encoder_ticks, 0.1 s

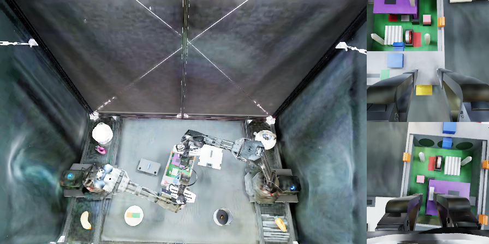R joints -25 29 -8 21 76 -111, 117 -25 64, -36 4 -93, 16 99 -2, 18. L joints -17 30 -6 34 71 -106, -32 -10 70, 53 -14 -84, -25 -97 0, 25. Camera -227 6 1251, 45 -1 -89, 2 -100 2
1763,2382,1959,2287,2907,781,18,1855,2387,1982,2438,2859,841,25

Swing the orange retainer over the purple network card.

1772,2370,1938,2254,2937,686,18,1859,2391,1981,2432,2853,841,25
